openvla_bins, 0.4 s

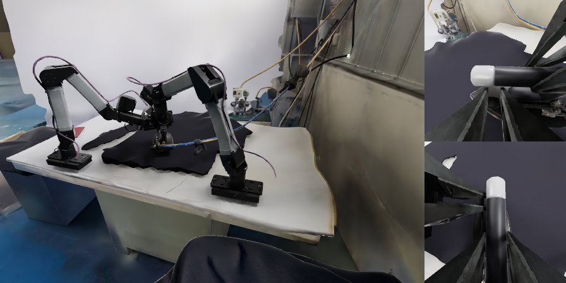R -246 -72 1070, -11 49 87, 97 -12 19, 31. L -287 -84 1123, 88 25 41, 27 46 -85, 18. Camera 595, 0 -88 -48

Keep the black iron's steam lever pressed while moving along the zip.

130 122 138 129 128 128 0 131 122 138 128 128 128 52
